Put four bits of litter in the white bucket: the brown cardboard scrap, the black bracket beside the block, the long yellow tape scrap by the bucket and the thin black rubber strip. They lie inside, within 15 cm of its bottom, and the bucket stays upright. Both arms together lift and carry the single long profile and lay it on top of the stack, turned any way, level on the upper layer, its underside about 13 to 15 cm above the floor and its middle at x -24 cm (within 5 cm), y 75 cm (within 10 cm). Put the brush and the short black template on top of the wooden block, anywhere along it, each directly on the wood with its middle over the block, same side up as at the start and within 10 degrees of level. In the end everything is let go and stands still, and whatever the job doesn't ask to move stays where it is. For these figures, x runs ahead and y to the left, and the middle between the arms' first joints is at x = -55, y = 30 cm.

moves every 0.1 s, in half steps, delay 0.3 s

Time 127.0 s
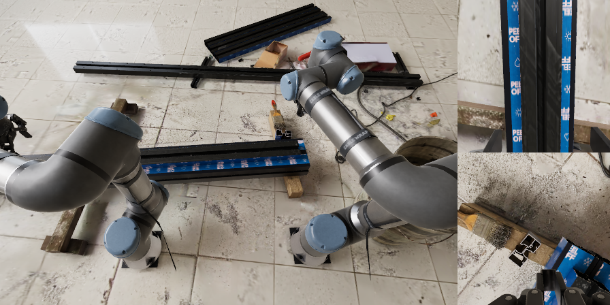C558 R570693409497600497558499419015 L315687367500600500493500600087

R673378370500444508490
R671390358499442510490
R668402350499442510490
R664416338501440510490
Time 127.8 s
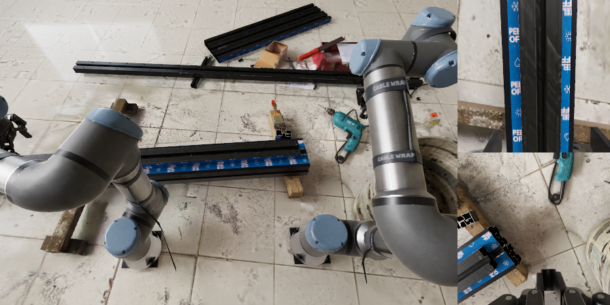C558 R611664380492599493589504454015 L315687367500600500493500600087

R640482299503442512490
R632502296503444512490
R624520294503444512490
R612552299501448514490
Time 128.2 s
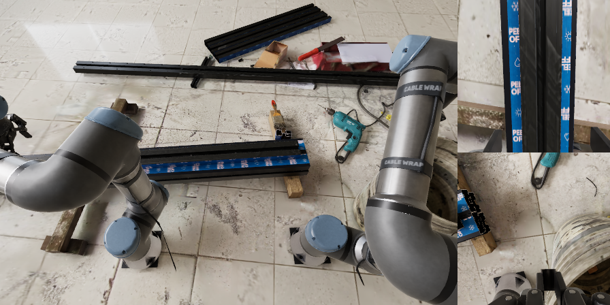C558 R630658358489599491597509478015 L315687367500600500493500600087

R600580305499452516490
R581620326497460518490
R564650343495468518490
R543682370493478520490
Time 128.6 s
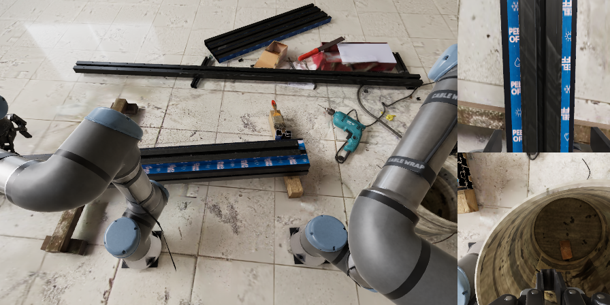C558 R646660334486598490599514501015 L315687367500600500493500600087

R527702391491486520490
R512716415489492519490
R504722430489496517490
R499720448491498514490
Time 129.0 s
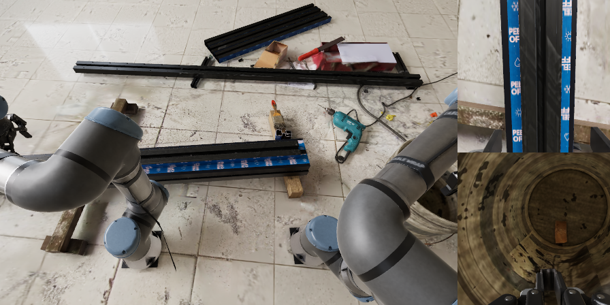C558 R655677315481597485597522514015 L315687367500600500493500600087

R496714460491498512490
R496698470494498510490
R497682478496500508490
R497658484
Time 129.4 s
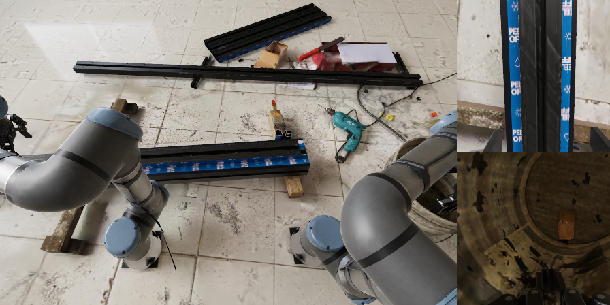C558 R656703307474595481594529516015 L315687367500600500493500600087

R499636490
R498610492
R498592496
R498568496
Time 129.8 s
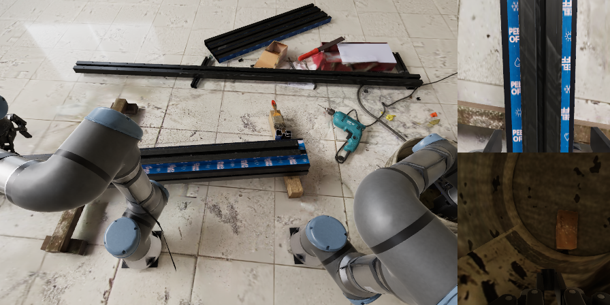C558 R656726304471593479593533515015 L315687367500600500493500600087

R500550498
R500532498
R500518498
R500510498
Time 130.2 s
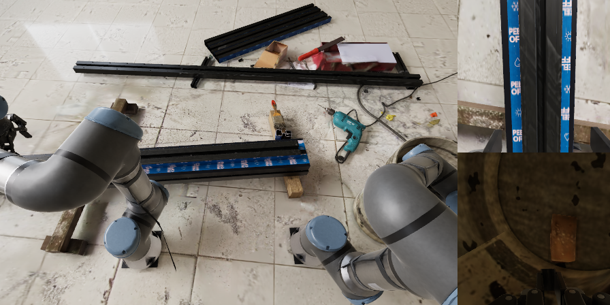C558 R656737304470593478593533515015 L315687367500600500493500600087

R500504498
hold
hold
hold
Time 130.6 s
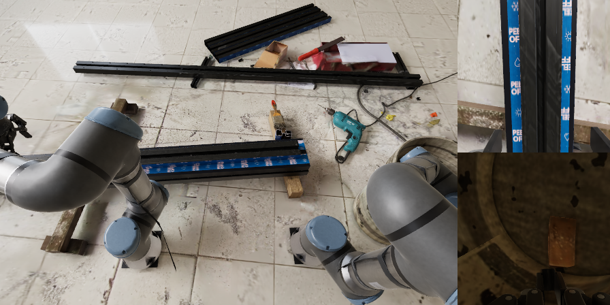C558 R656740304470593478593533515015 L315687367500600500493500600087

R500500500500500500518
R500500500500500500518
R500498500500500500518
R500498500500500500518
R500492500500500500516
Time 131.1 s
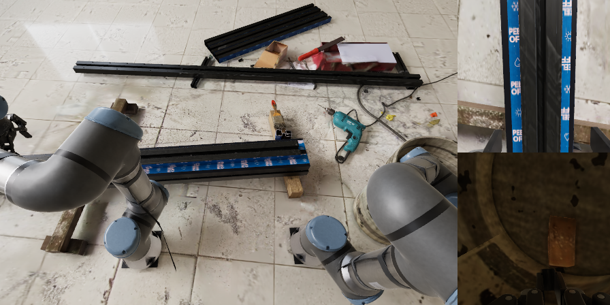C558 R656741303470593478593533515015 L315687367500600500493500600087

R500484500
R500462500
R502442502
R502408502
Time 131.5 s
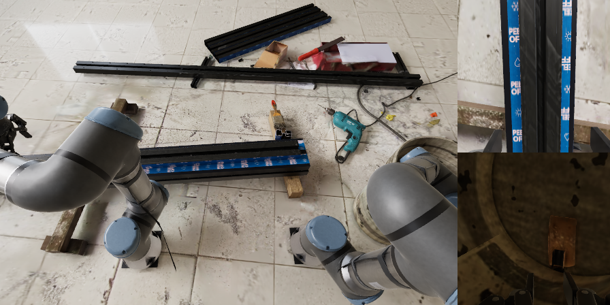C558 R655740303470593478593534515033 L315687367500600500493500600087

R502378502
R502342508502500496500
R499316512502500494500
R499292522506500490500
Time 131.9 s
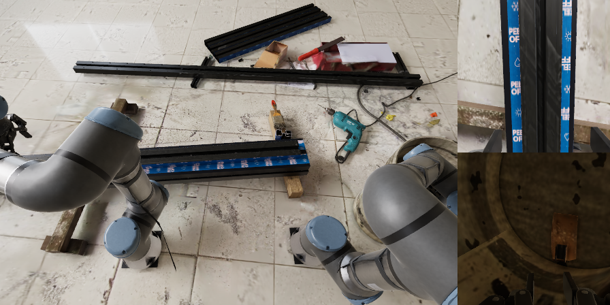C558 R656734303470593478593534515033 L315687367500600500493500600087

R498278532509500486500
R498268542511498485500
R497264550513498483500
R499266566513496483500
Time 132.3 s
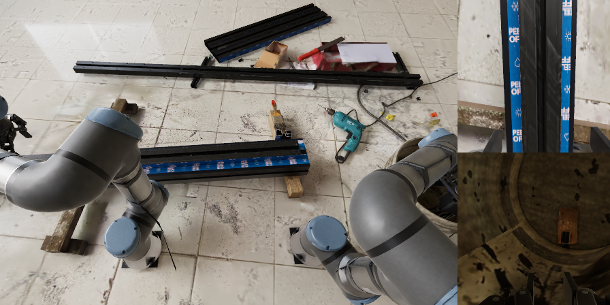C558 R656714305472594479594532515033 L315687367500600500493500600087

R500272580511496481500
R504294610509492480500
R507314635507488480500
R514352667503484480500
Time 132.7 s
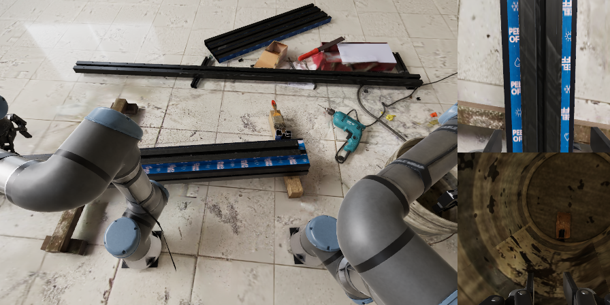C558 R656686311479596484595524518033 L315687367500600500493500600087

R518386693501480482500
R521424713497476482495
R523454727495472482495
R522492733491468480493
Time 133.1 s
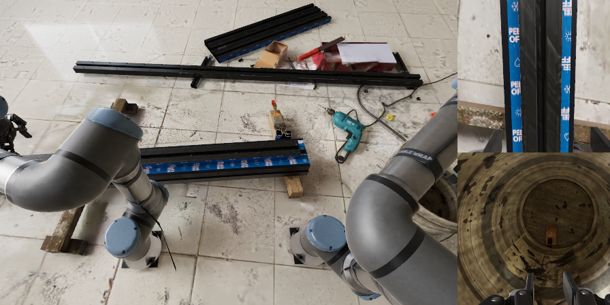C558 R658663326487598486596516522033 L315687367500600500493500600087

R524520734489464479490
R523562721485460477492
R524596705483458475495
R520638669483458477493
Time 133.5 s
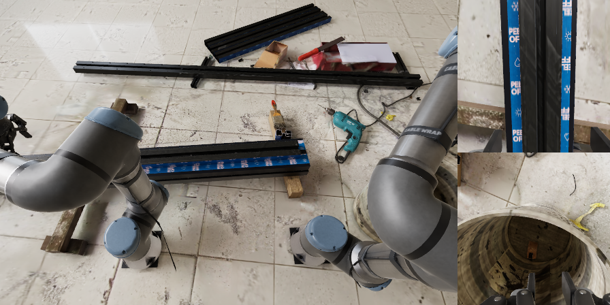C558 R661657352497598482594509533029 L315687367500600500493500600087

R517672639481460477500
R513702599483466481500
R511720569485470485500
R506734540489478489500
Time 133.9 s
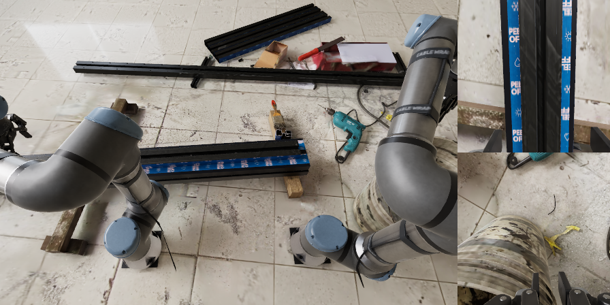C558 R664667376510597477588503548023 L315687367500600500493500600087

R505740522492484492500
R503744510496490496500
R502746502498494498500
R502730498
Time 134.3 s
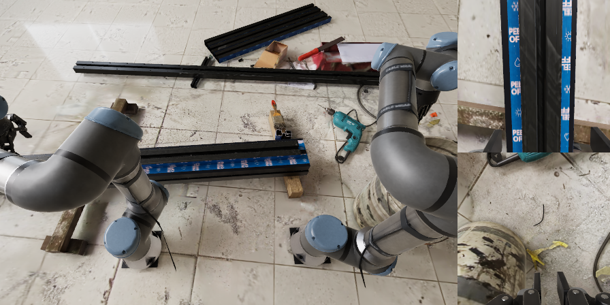C558 R666692386519594472581501559020 L315687367500600500493500600087

R500716496
R500672496
R500634496
R500588496
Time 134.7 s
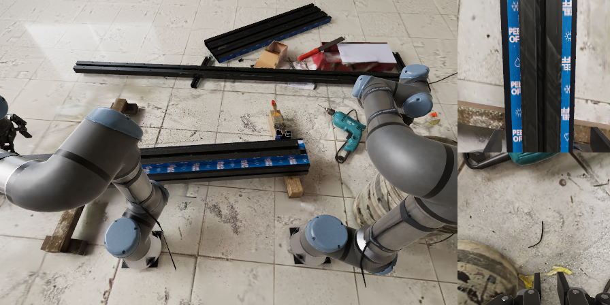C558 R666721387521593472579500561020 L315687367500600500493500600087

R500552496
R500528498
R500514500
R500508500
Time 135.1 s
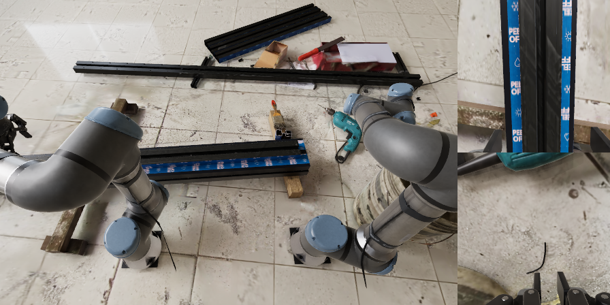C558 R667739387522593472579500561020 L315687367500600500493500600087

R500504500
hold
hold
hold
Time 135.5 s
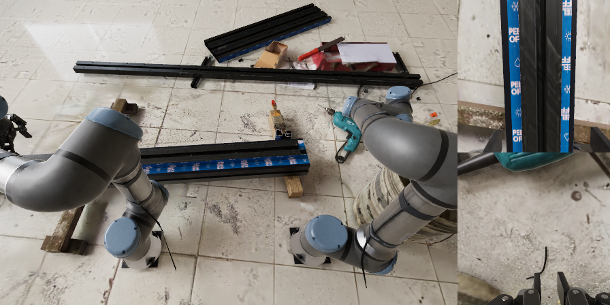C558 R667741387522593472579500561020 L315687367500600500493500600087

hold
R502508498
R504518494
R511540489
R517560483500498500500
R521576479
R523584477500496498500
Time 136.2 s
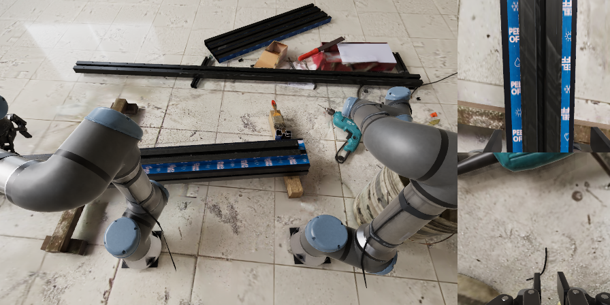C558 R667742386522593472579500561020 L315687367500600500493500600087

R521574479
R517562481
R511544487
R506528490
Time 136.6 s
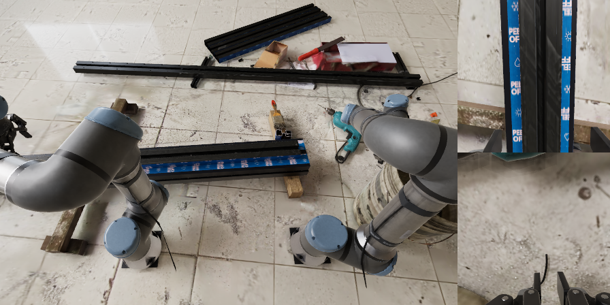C558 R669751384522593472578500562020 L315687367500600500493500600087

R504516494
R502508498
R502504500
hold
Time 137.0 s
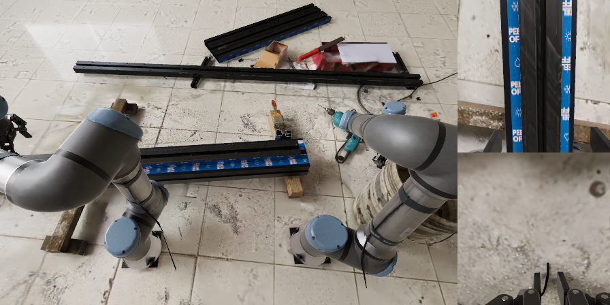C558 R671757382523593472578500563020 L315687367500600500493500600087

hold
hold
hold
hold
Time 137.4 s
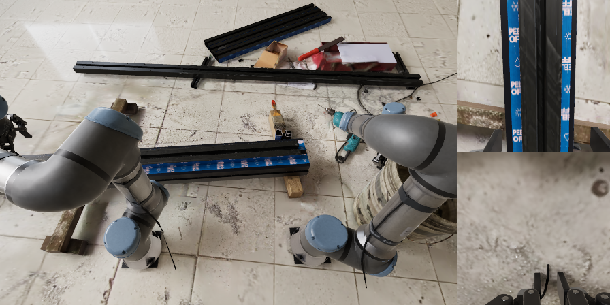C558 R671758382523593472578500563020 L315687367500600500493500600087

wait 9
R500500500500500500480
R500500500500500500480
R500500500500500500480
hold
R500500500500500500488
hold
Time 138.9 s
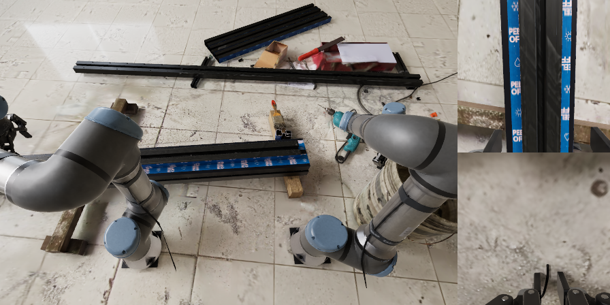C558 R671757382523593472578500563016 L315687367500600500493500600087

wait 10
R498486502
R496472504
R494436510
R493402516
R493360522500502502498
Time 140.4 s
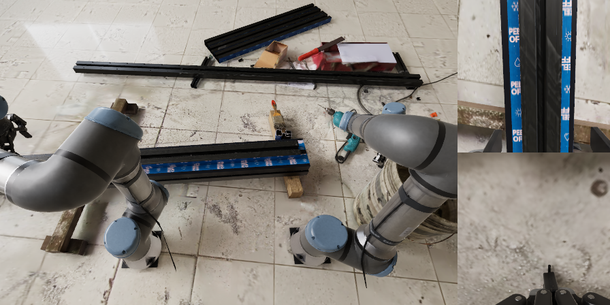C558 R671757382523593472578500563002 L315687367500600500493500600087

R493328526
R497304528502506502498
R500288530504506502498
R511278529506510504498
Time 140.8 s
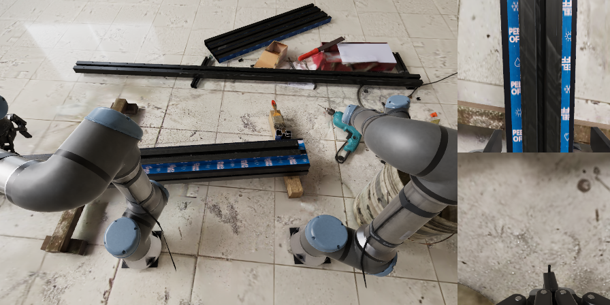C558 R670747384523593472578500563002 L315687367500600500493500600087

R519272527508512506498
R529266521510516506498
R535264518512520509498
R538262504514522509498
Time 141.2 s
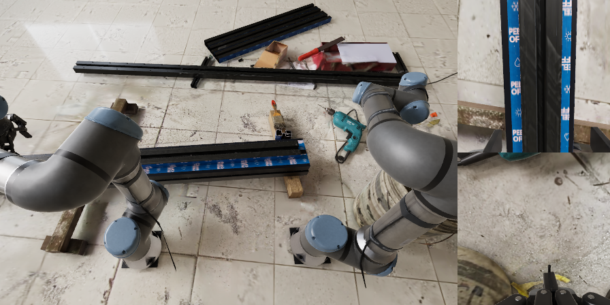C558 R670722388521594473580500561002 L315687367500600500493500600087

R538262494513526511498
R532268468515530513498
R525276445515532515498
R507300406515534517498
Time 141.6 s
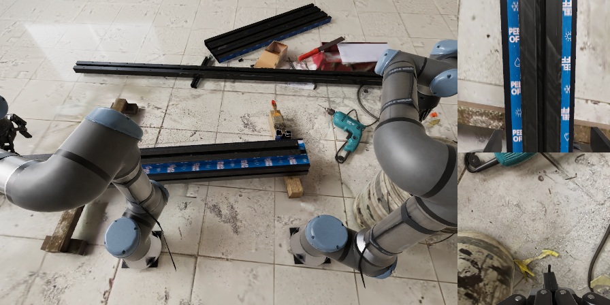C558 R674694390516596475584500554002 L315687367500600500493500600087

R492322375517536519498
R472362338515538519498
R455394314515538519498
R440438295513536519498
